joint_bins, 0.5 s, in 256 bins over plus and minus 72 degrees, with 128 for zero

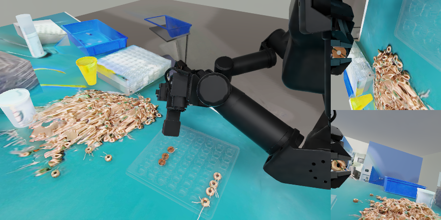R joints -2 -13 33 -87 -81 21 25, 385 93 157, 50 86 12, 25 -2 -97, 20. L joints 16 18 -7 -131 153 -33 56, 375 120 155, 52 -62 -59, 84 49 22, 20. Camera 110 691 590, 33 -71 -63, -91 -42 0

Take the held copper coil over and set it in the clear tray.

127 128 128 129 128 128 130 83 128 128 128 128 129 128 128 21
